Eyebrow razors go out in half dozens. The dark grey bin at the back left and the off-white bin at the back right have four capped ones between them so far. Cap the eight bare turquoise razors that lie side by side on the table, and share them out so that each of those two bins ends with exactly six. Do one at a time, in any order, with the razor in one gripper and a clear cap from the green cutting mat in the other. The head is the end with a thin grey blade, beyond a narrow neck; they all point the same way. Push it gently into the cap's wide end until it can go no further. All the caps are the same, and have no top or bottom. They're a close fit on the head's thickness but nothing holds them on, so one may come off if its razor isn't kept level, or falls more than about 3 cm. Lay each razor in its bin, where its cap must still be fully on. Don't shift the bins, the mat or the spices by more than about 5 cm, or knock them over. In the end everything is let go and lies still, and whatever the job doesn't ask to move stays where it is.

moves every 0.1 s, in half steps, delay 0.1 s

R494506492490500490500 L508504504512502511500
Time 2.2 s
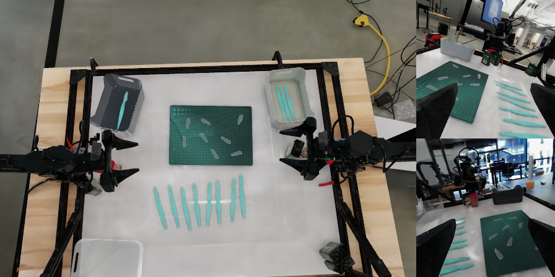C575 R548708297401504510511516598080 L446713290599508514516471406080

R489514483479502481500 L514510511521504523500
R481524475463506466488 L523516517536508538490
R475534469454510456488 L531522523546512548490
R474536463450516450485 L535524526550520552487
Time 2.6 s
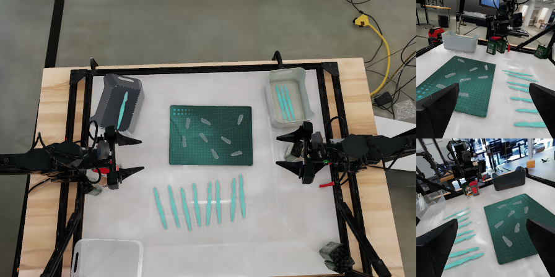C575 R545711293403523510517531594073 L449715293596525514516492402074

R474536463452518450491 L533526525548524554492
R474534463454522452487 L533524523546528554488
R474536461456526450491 L533526525544530554492
R474536461458530448487 L531526525540536554488
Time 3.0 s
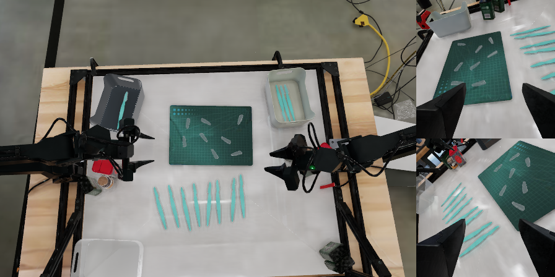C575 R540719286419559508543549576056 L456721298582557511495527404059

R476534463462532448491 L531524525538540552492
R476536461466536450488 L531524523534544552489
R476538461468538449492 L531526523530546551493
R474542461472542449488 L531528525526550551489
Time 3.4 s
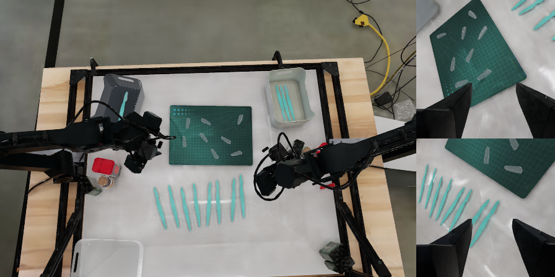C575 R535726279448585506576543549041 L463727303559581507455540420045

R474544459476542449492 L533528525524552551492
R474556457482544447490 L533532525518556549490
R474562455484544445493 L533534525514556549493
R480560465490536458495 L535546528508556548491
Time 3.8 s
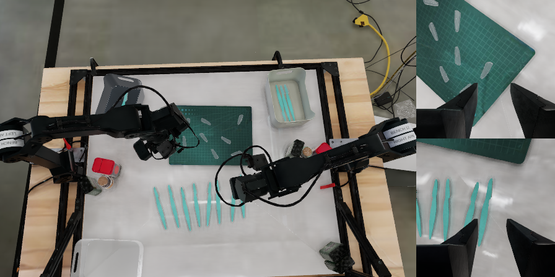C575 R530734271479598503596520521030 L468732307533594504422530445034

R483552473493524472500 L537552528504558548495
R491532488499510486500 L529552525500546536500
R496510494 L521548519499534526500
L510528510499516514500
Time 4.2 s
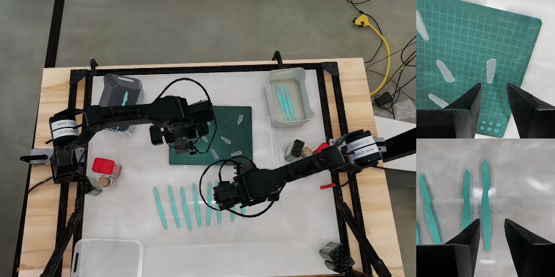C575 R526744266501600500600499502026 L475743313502600500402502482026

L504508502500504504500
hold
hold
hold
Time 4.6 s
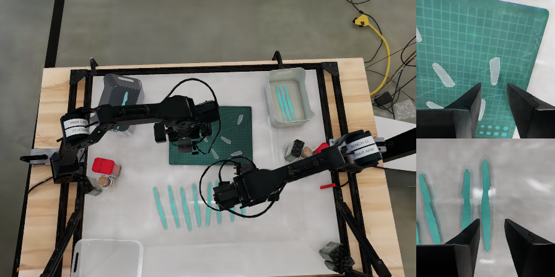C575 R526744266501600500600499502026 L476745314498600499401498487026

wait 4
R496514502 L500510492500504500500
R492530502 L501522484500506500500
R492540502 L499532486500506500500
R494542502 L498536490
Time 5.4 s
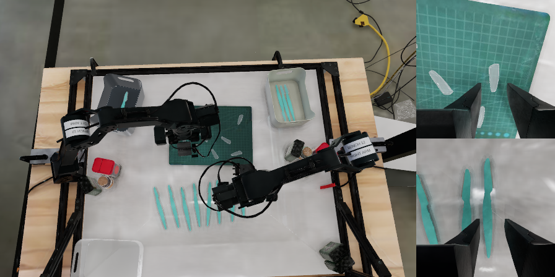C575 R526748266502600500600498502026 L476748312498600499401498489026

R498530500 L500528496
R500518500 L502518498
R500508500500502502493 L502508500500502500491
R500508500500502500493 L500506500500502500491
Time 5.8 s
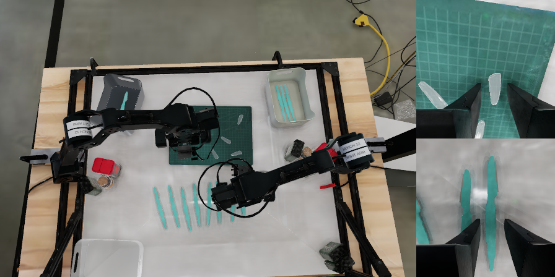C575 R525753266501600500600499502024 L476752311498600500401498490025

R502508502500500498478 L498504500500500500477
R502506500500500498480 L498504500500500502482
R502506502500500498490 L498502500500500502489
R502506502500500498490 L498504500500500502489
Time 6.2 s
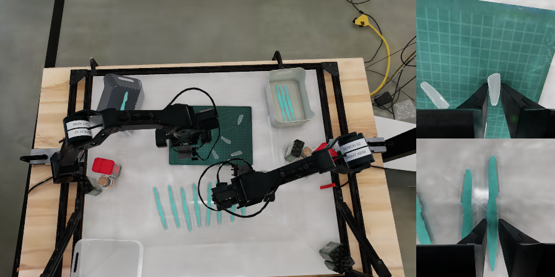C575 R525753266500600500600500502011 L477753311499600500400499490012

R502506500500500498490 L498498500500500500489
R504506500 L498492500
R502506500 L500478500
R502508502 L500466500
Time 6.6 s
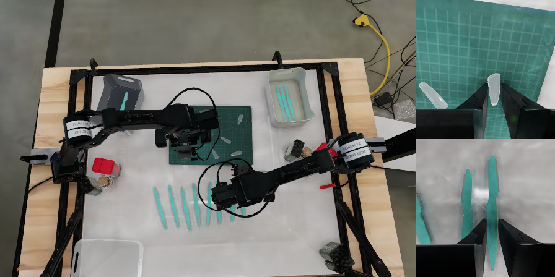C575 R525753266500600500600500502011 L476752311498600500401498490012

R504506502 L504460500
R502506500 L502462500
R502506500 L502478500
R502506502 L502492500
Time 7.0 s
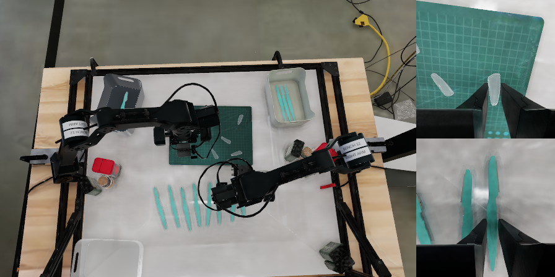C575 R525753266500600500600500502011 L476745311498600499401498490012

R502506500
R502506500
R504506500
R502508502
R502506502
R502506502
R502506500
R502506500
R502506500
R504506502
R504506502
R502508500
R504490502500498500490 L498482498498504496490
R506472500500496504490 L496464498500510490490
R502446504501484518490 L501438488503528470490
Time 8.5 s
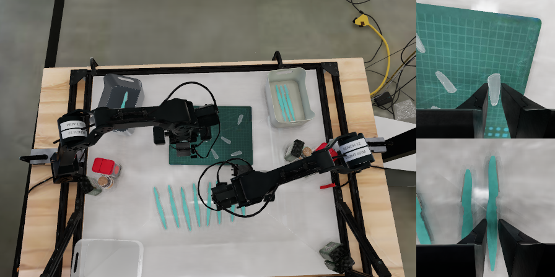C575 R525752266500600499600500502011 L476742311500600500400500492012

R492422510503472532490 L503424480508542456490
R479436513504462544490 L511430476512548448490
R473460515508458548490 L515442477516546449490
R469478519512458549490 L515450473520544449490
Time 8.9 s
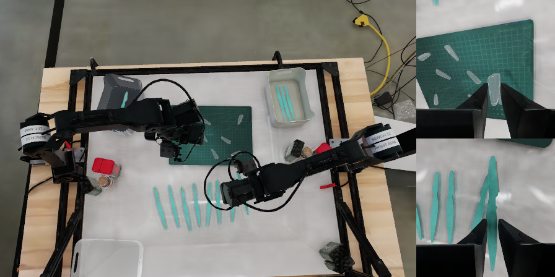C575 R524740267482598499597518519011 L477730308525597501404525515012

R469480519514460549490 L517450471522544447490
R469484519518462549490 L515452473528540447490
R469488519522464549490 L515450473530538447490
R467486519524468551490 L515450473534534449490
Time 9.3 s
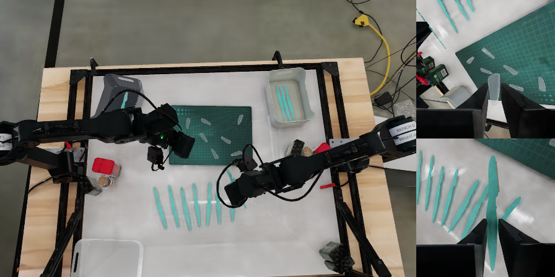C575 R518737271450587497576545547011 L481720303559581502429551548012

R469486517526468551490 L515450473538532450490
R469484517530470549490 L515448471542530450490
R469484519532474549490 L513448475544524448490
R469482519534478550490 L515448475546520448490
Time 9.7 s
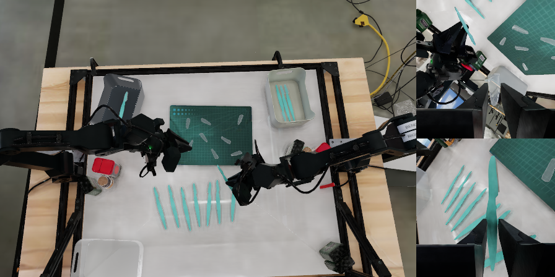C575 R512735274424565496544556571011 L484710297584555503462554575012

R471486517536480550490 L515450473548516448490
R469482519538482550490 L531460473550512450490
R469478519540484552490 L549464474550508450490
R467472521540490550490 L555484480536504464490
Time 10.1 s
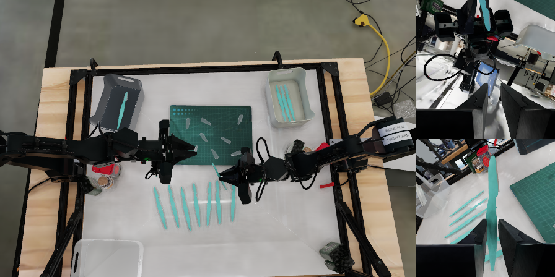C575 R504731279405531496511544589011 L490700291599516504491531595012

R467466523540494550490 L550500490521500477490
R471466519530496537490 L530502497509500488490
R477468513523498527490 L510500500
R488482505509500512490
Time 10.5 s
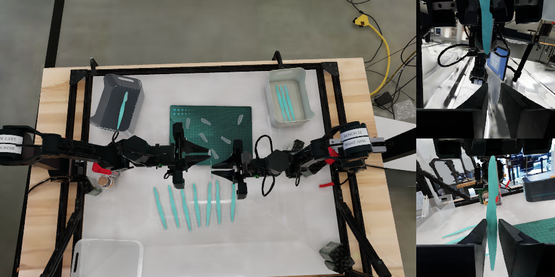C575 R498725283400503496497522598011 L498699290600501504496518598012

R496494504
hold
hold
hold
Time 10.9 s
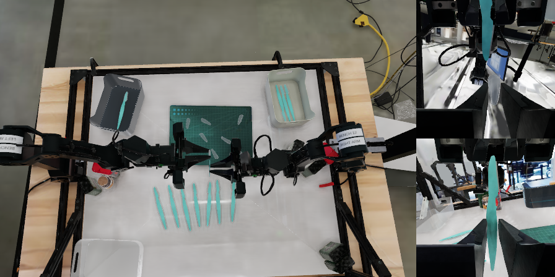C575 R497724283400500496496519598011 L498699289600501504496518598012

R500492506
R499492514
R499492514
R500492508
R500496504
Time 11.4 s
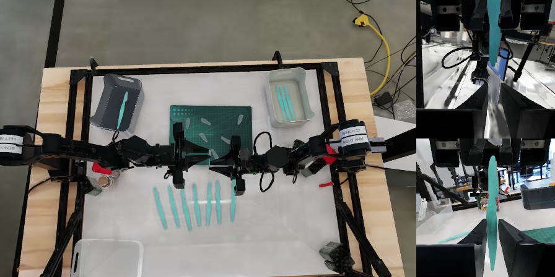C575 R497723285400500496496519598011 L498699290600501504496518598012

hold
hold
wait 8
R498494500
R496488504
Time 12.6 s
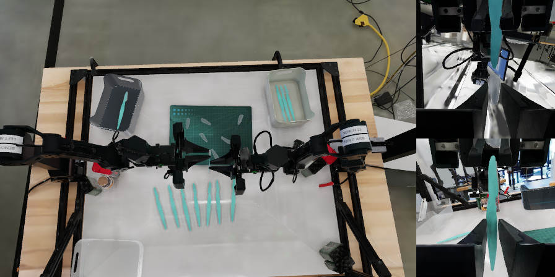C575 R497722286400500496496519598011 L498699290600501504496518598012

R498488504
R498492502
R502496500
R504498502
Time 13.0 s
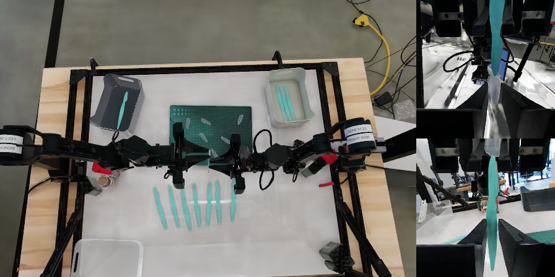C575 R497721286400500496496519598011 L498699290600501504496518598012

R504498502
R504496500
hold
R498498500
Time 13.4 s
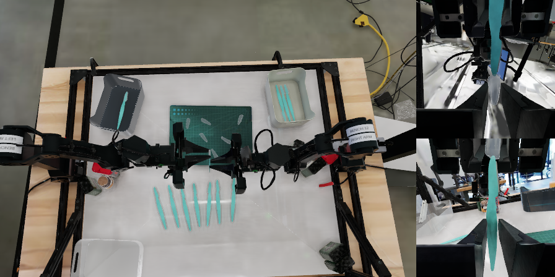C575 R497720286400500496496519598011 L498699290600501504496518598012

R496500502
R494496502
R498496500
hold
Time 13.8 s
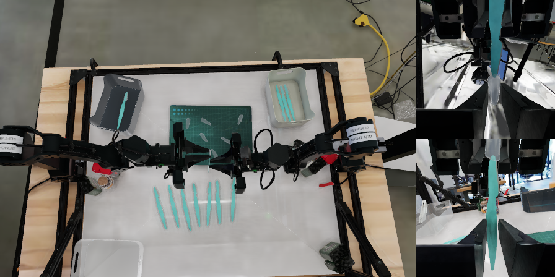C575 R497720286400500496496519598011 L498699290600501504496518598012

hold
hold
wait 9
R500492502
R500486502
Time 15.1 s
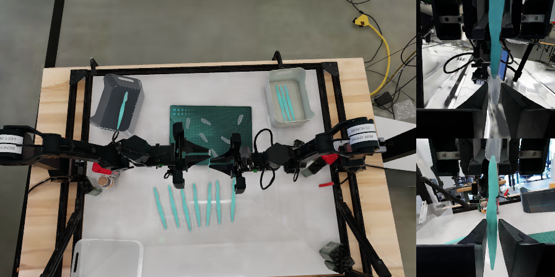C575 R497719286400499496496519598011 L498699290600501504496518598012

R500478504
R500472504
R500472504
R500474506
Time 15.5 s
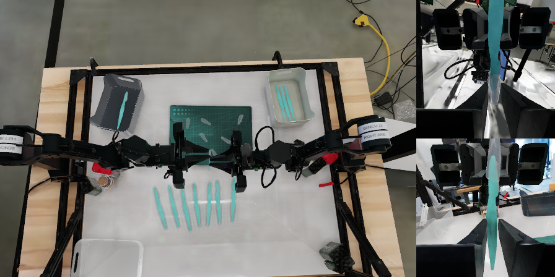C575 R497715287400500496496519598011 L498699290600501504496518598012

R500480504
R500484502
R500492500
R498496500
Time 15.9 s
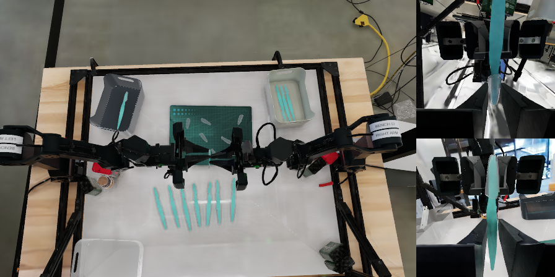C575 R497711288400500496496519598011 L498699290600500504496518598012

R498496500
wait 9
L500500498500500500514
L500500498500500500513
L498500500500500500511
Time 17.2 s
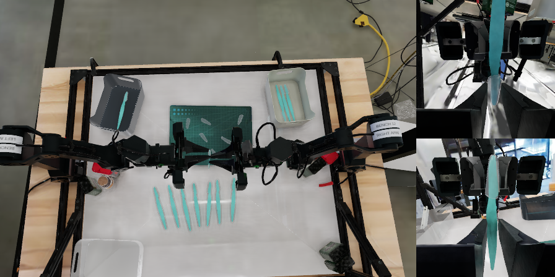C575 R497710288400499496496519598011 L498699289600501504496518598018

R502504498 L496496502
R526508511509506488490 L472498499482500505500
R547506520519514481490 L448500498464500510500
R568508541518526465490 L446508502435498517500
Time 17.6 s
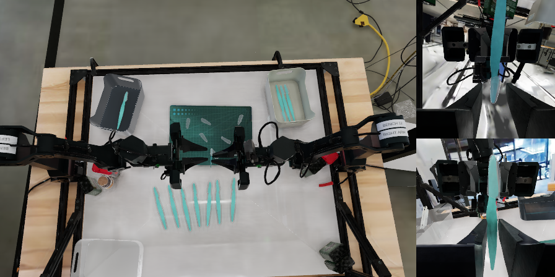C575 R500710289400503498499516599011 L495700289600504504496525597024

R578508557512536454490 L456512506415494520500
R575514567500544452490 L471520511407488524500
R569512569494548458490 L483522511409484524500
R567510571488552461490 L495522514411480524500
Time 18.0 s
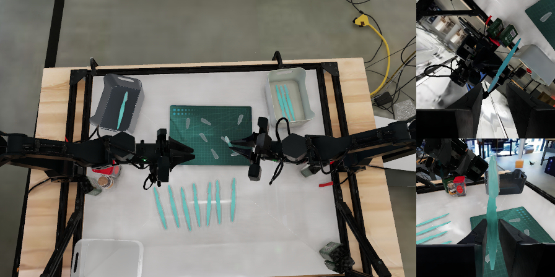C575 R514712300408532524527506596011 L487703291598521504482572567024

R571510571486554463490 L499520514411476524500
R575510575480556465490 L503518514411472522500
R577510577475556467490 L507522514413468524500
R577510577471556469490 L507522514417462524500
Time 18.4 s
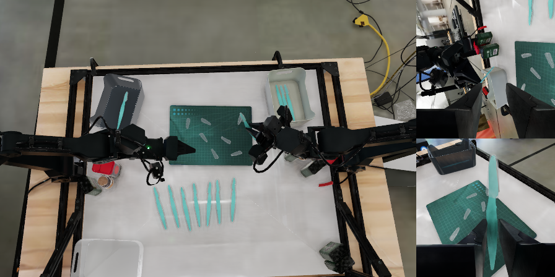C575 R528714315434557549562505578011 L486708294592540504460591509024

R579512580469556471490 L507522514417458524500
R586518584465556472490 L507524516419454522500
R590520586461556476490 L507524516421452525500
R590524586455554480490 L507524514425448525500
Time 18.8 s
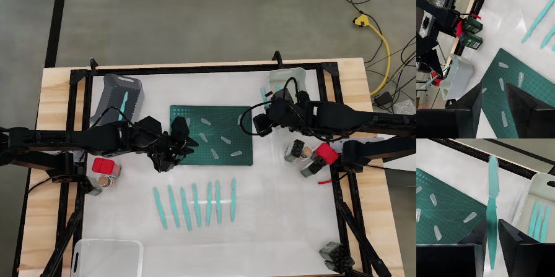C575 R542716330464576554586504551011 L488712297584555503453575454024

R590526588451552482490 L507524514427444525500
R573550567447540482490 L507522516431440525500
R554568548443530483490 L507522516435436525500
R525598519440518489490 L507524514437432525500
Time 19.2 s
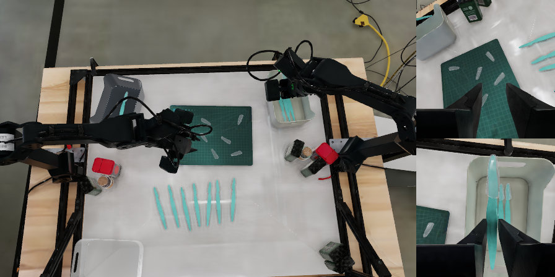C575 R561724348495596528599501514011 L489718301569572502476526406024

R508616504442510493490 L509524514439430525500
R498604494464502496490 L507524516445428526500
R498580498486500499490 L507522516447424524500
R502550498 L507524516451420524500
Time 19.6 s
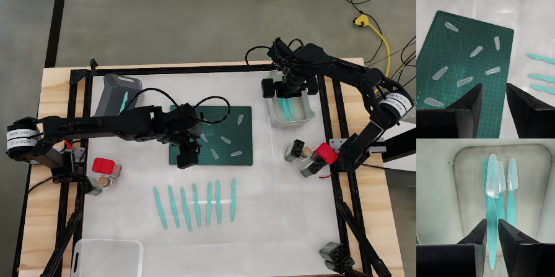C575 R563744349500600497600500507011 L490724304553585502525486404024

R500528498 L509526518455420526500
R498512500 L507528516461420526500
R500508500 L507528518463416526500
R500506500 L507528518469414525500
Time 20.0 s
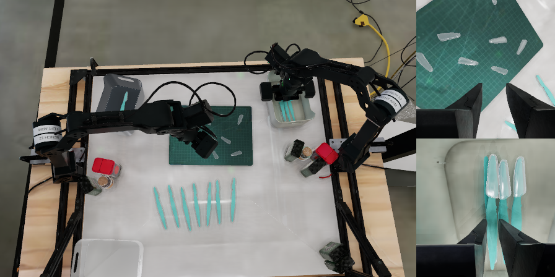C575 R563750349501600496600500507011 L491729307536593501575472441024

L507528518473412527500
L509532518477412527500
L507536518479410527500
L509540520487408525500
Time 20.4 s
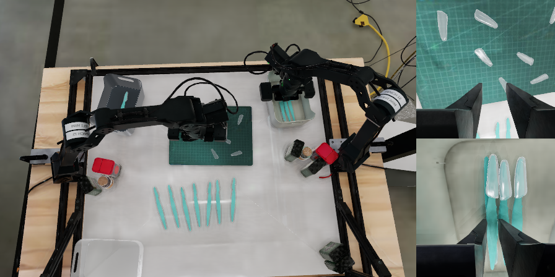C575 R563750349501600496600500507011 L492736311516599500599484501024

L509544520491408526500
L509540518495430520500
L507530512497450514500
L506516506500476508500
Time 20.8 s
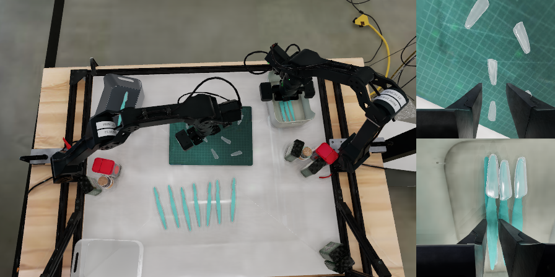C575 R563750349500600496600500507011 L494745314500600499584501554024

L502504502500492502500
hold
hold
hold
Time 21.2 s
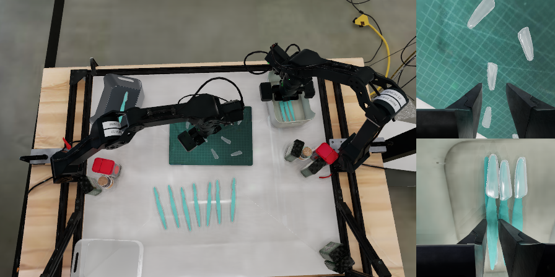C575 R563750349500600496600500507011 L494746315497600499580503560024

hold
L500508502
L494518506500498500500
L492526506
L496528504
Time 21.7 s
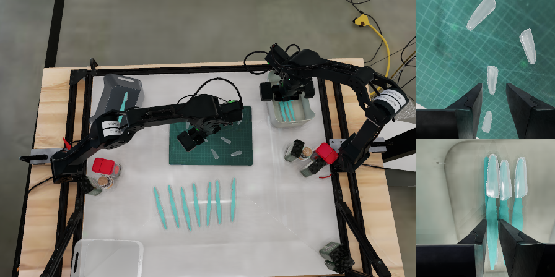C575 R563750349500600496600500507011 L493748315497600499580503560024

L498522502
L500514502
L500508500500498500493
L500506500500498500493
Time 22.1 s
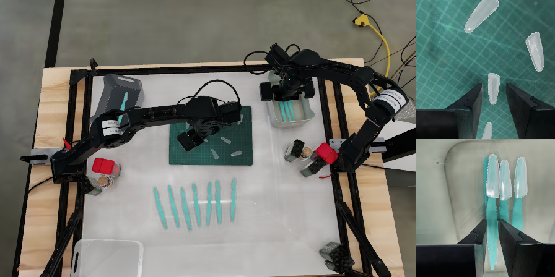C575 R563750349500600496600500507011 L493752316497600499579503561023

R500498500500500500514 L500504498500500500478
R500498500500500500510 L500502500500500500482
R500498500500500500508 L498502500500500500489
R500496500 L500502500500500500489
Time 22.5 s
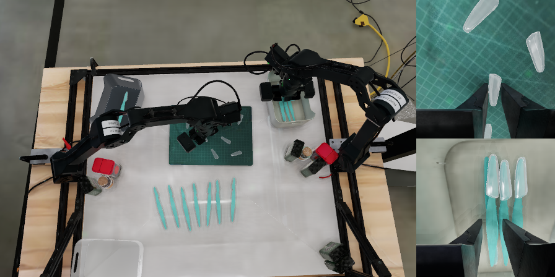C575 R563750349500600496600500507020 L493753316498600499579502561012

R500468500 L500496500500500500489
R500442500 L500490500
R496400498 L500476500
R494374494 L500466502
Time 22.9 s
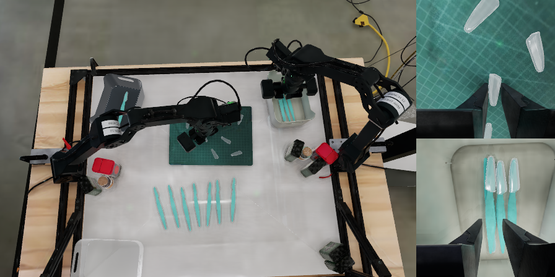C575 R563742349501600496600500507020 L493752316498600499579502561012

R472402451502502502505 L500460502
R452448410 L500462500
R437488387500504500500 L483476513
R437502381500506500500 L467488527
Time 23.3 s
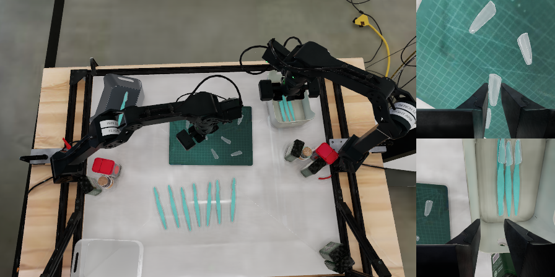C575 R556726337500600497600500507025 L492745316497600499579503561012

R435510379502506500500 L440496549
R433508379502506500500 L423494563500502500490
R435508379 L436494553
R435508379502506502500 L454494536
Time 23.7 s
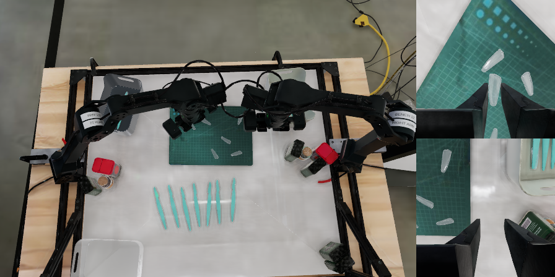C575 R543728312501600497600499503025 L481743326497600499579503561012

R433510381502506502500 L479498515
R435510379 L492498506
R435522383502504500500
R437532383
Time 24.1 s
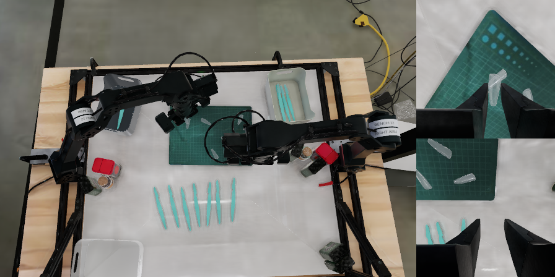C575 R532730291501600498600499500025 L476743329498600499579503561012

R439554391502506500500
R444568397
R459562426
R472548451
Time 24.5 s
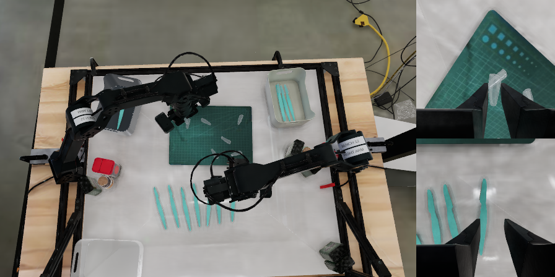C575 R520742267502600500600498498025 L476743329498600499579503561012

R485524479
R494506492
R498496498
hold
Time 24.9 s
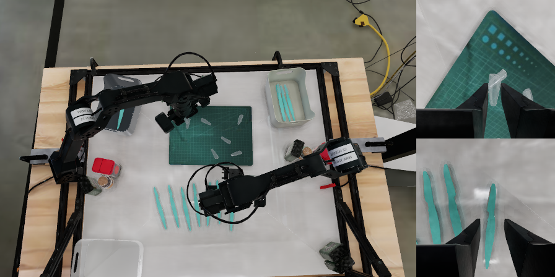C575 R517747262501600500600499498025 L476743329498600499579503561012

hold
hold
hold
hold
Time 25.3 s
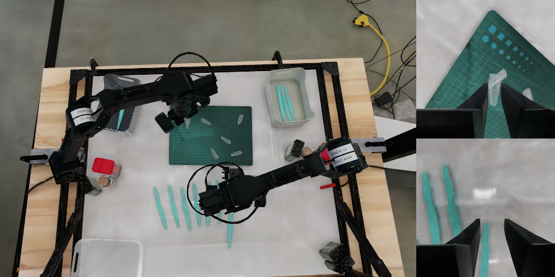C575 R517747262502600500600498498025 L476742329498600499580503561012

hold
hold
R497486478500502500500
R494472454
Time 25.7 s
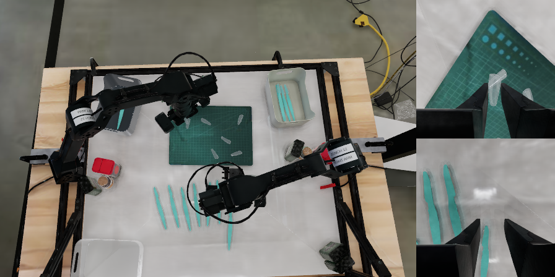C575 R517746262501600500600499497025 L476742329498600499580503561012

R488470411500504500500
R485478385500506500500
R490512411
R496540452
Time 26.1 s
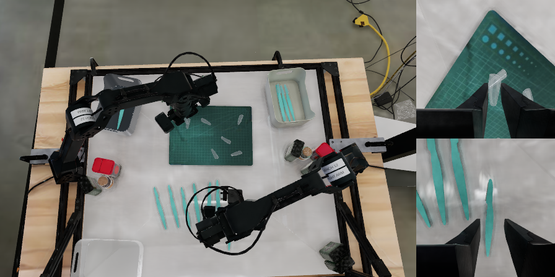C575 R515742244501600500600499494025 L476742329498600499580503561012

R499538488
R498512496
R500502500
hold
